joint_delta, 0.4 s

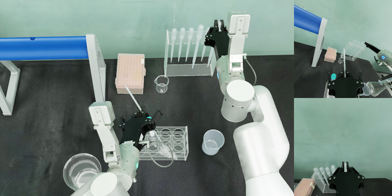R joints 48 10 -24 -52 25 16 -12, 772 -192 230, 98 3 -18, 3 -100 1, 8. L joints -29 18 53 -98 -64 7 47, 556 7 168, 91 -23 -34, -5 -88 47, 4. Camera 170 -2 984, 46 0 -89, -1 -100 0

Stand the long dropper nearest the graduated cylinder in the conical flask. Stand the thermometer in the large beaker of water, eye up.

R507505505470505536493499 L487497516486532512529498
